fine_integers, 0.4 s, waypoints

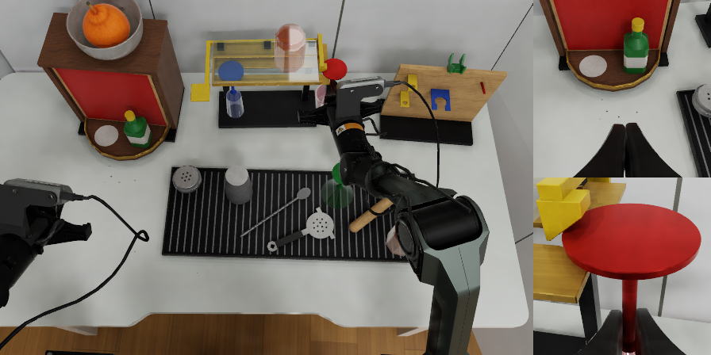R 558 -170 152, 94 15 -31, 16 -99 0, 7. L 275 302 259, 81 -11 -58, -14 -99 -1, 0. Camera -2 -38 1001, 39 0 -92, 0 -100 0
55774,-16966,15167,-24605,-1928,-17923,672,27480,30169,25942,27347,-1954,14152,0

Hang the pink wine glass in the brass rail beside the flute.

55515,-8186,15315,-24555,-1961,-17963,0,27472,30159,25922,27348,-1952,14118,0
